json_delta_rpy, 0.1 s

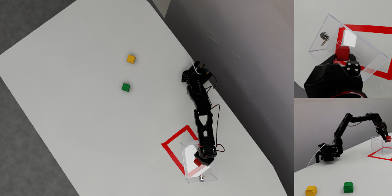R 201 254 77, 29 37 -88, 2 -92 -38, 31. Camera 211 -48 1034, -3 -4 -100, -72 70 0

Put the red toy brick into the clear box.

{"arm": {"position": {"x": 0.4, "y": 0.8, "z": -4.7}, "rotation": {"roll": 0.1, "pitch": -0.1, "yaw": 0.0}, "grip": 0.00}}
